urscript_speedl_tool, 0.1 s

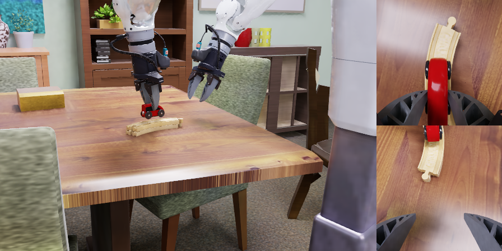R 29 234 1152, -41 87 -28, -56 1 83, 54. L -103 241 1049, 13 99 10, 60 0 -80, 20. Camera 313, 0 27 96, 100 -1 0

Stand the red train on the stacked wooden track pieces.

speedl(in_tool([0.000, 0.000, 0.000, 0.00, 0.00, 0.00]), a=5) # right
rq_move(87) # right
speedl(in_tool([-0.003, -0.002, 0.034, 0.00, 0.00, 0.00]), a=5) # left
rq_move(255) # left
